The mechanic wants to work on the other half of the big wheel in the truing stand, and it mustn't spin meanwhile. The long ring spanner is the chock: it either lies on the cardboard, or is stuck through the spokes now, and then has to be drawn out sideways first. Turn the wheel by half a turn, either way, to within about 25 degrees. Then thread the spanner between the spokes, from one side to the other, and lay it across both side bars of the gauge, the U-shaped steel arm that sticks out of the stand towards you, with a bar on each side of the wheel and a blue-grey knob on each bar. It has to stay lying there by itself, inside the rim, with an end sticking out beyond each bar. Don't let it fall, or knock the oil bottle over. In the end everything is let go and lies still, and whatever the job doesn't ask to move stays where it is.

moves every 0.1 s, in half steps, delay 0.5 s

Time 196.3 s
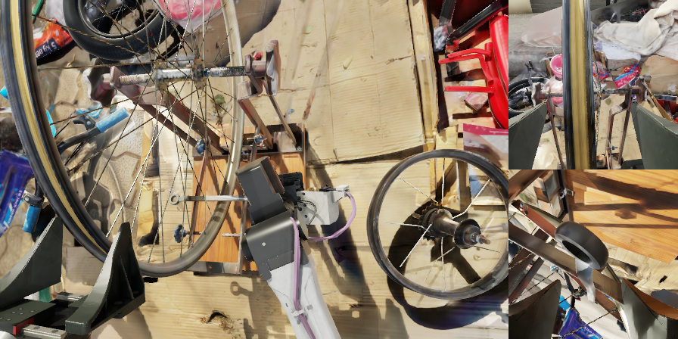C570 R446693278476590536502538407060 L425596259511475596599504490084

R529448481506500500500 L480476459496484504500
R543456480512500499500 L485496485494484506500
R555460480518500497500 L490510500492486506500
R559456473522500497500 L494516508492488506500
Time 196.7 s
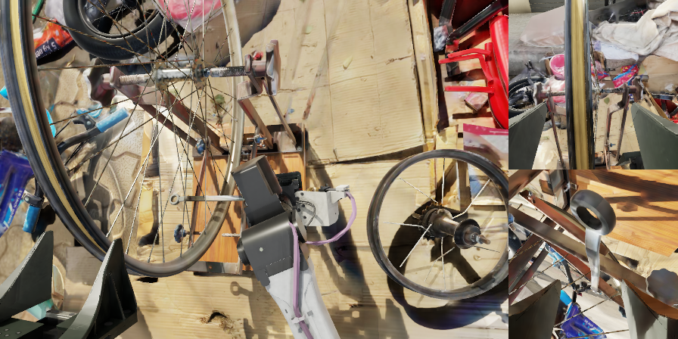C570 R447686277476590536502538408060 L425591253511475596599503489084

R553460474520498497500 L498514508494490504500
R545476478514498495500 L498510506496492504500
R537490484510500496500 L498510506496492504500
R531496487506500496500 L500510506496494504500
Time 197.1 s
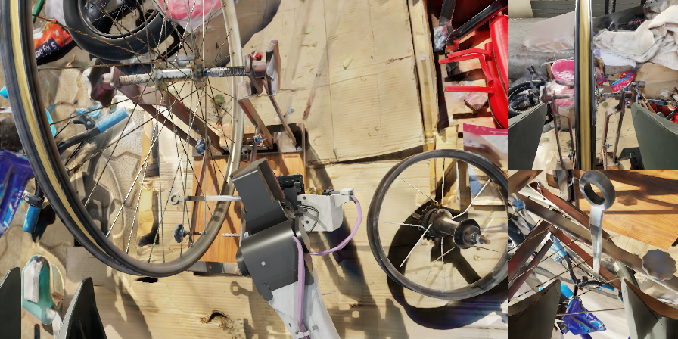C570 R450679274475589539502541409060 L423584245510473596600501490084

R531494487506500496500 L500510506496494502500
R531490487508500496500 L500510506496494502500
R531490487508500498500 L500510506496494502500
R529490487508500498500 L500510506496494502500
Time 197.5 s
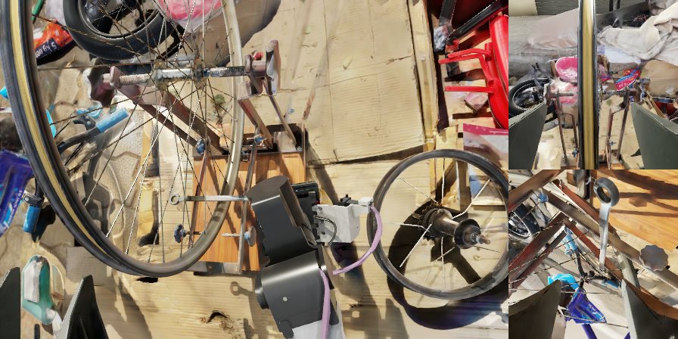C570 R456672272475584549502551414060 L423585245508474596600503492084

R525492487506500498500 L500510506496494502500
R520496489 L500510506496494502500
R516500491 L500510506496494502500
R514502491 L502508506
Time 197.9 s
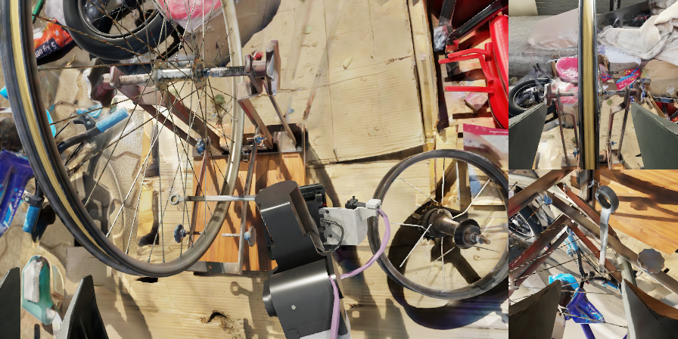C570 R459671271475582551503553415060 L423585245508474596600503492084

R514502491 L502506504
R514500491 L502504502
R514498491
R514498491
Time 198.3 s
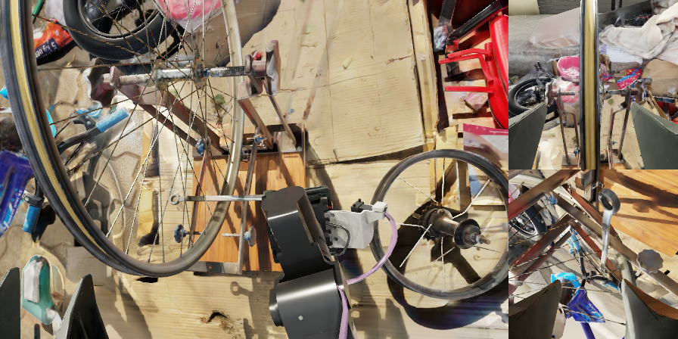C570 R461670270475581553503556417060 L422585245507475597600503494084

R514498491
R512498491
R512498491
R510498494
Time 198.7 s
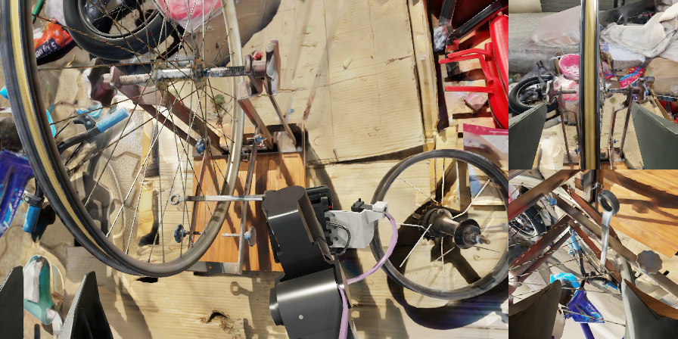C570 R461670270475581553503555417060 L423586246506476597600503495084

R510500494
R508502496
R508502496
R508502494
R508502494
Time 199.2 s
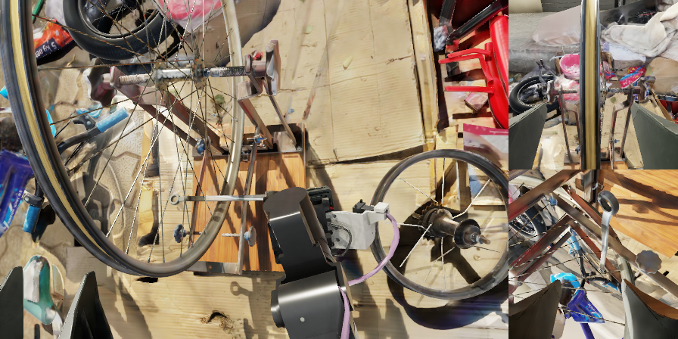C570 R461670270476581554503556417060 L423586246505476597600503495084

R508500496
R508500496
R508500496
R508500496
R508500496
R508500496
R504498496
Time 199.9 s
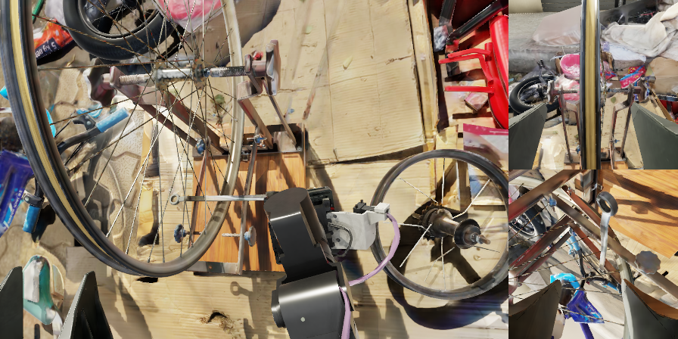C570 R461670270476581553503556417060 L423586246505476597600503495084

R504500496
R504500496
R504500496
R504500496
R504498496
R502498496
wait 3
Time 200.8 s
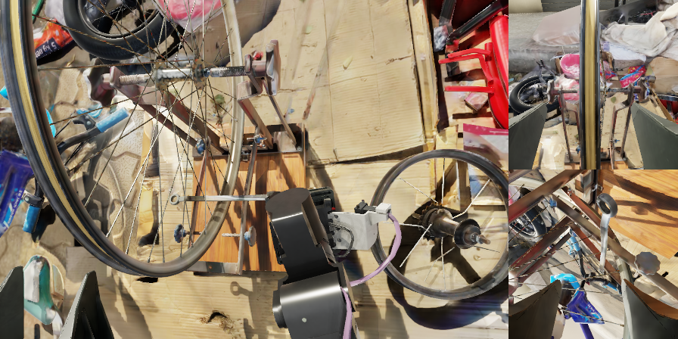C570 R462670270476581554503556417060 L423586246505476597600504495084

hold
hold
hold
hold
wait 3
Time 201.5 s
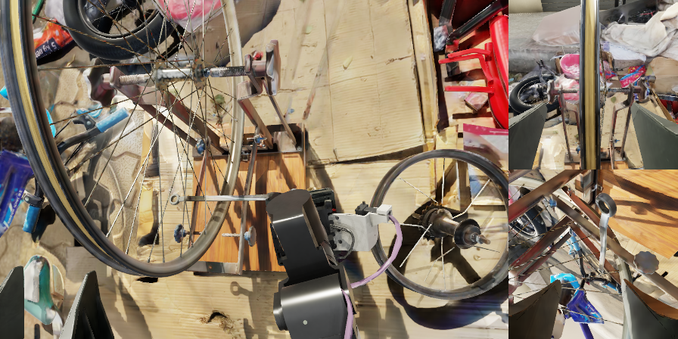C570 R462670269476581554503556417060 L423586246505476597600504495084

hold
hold
hold
hold
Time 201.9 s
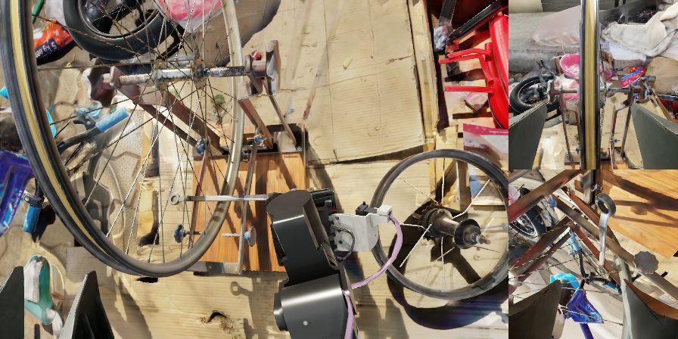C570 R462670269476581554503556417060 L423586246505476597600504495084

hold
hold
hold
hold
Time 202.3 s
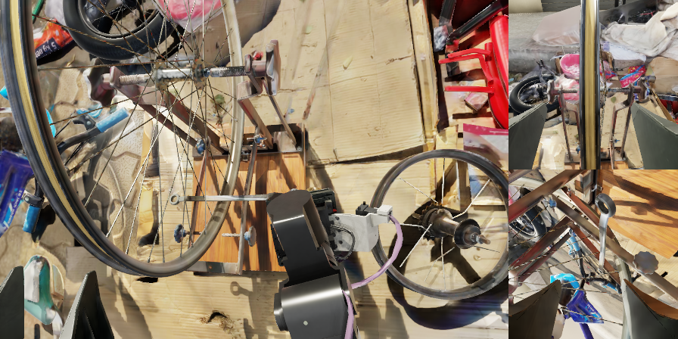C570 R462670269476581554503556417060 L423586246505476597600504495084

hold
hold
hold
hold
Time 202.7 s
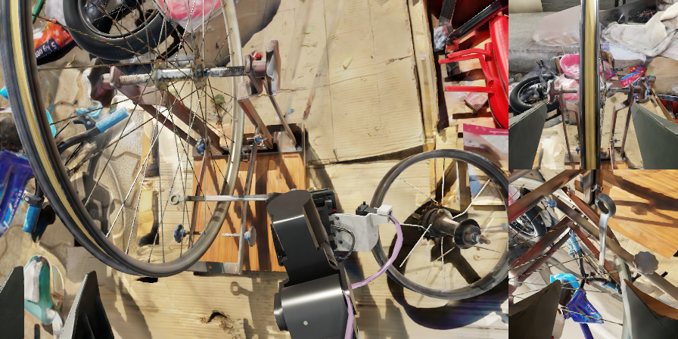C570 R462670269476581554503556417060 L423586246505476597600504495084

done
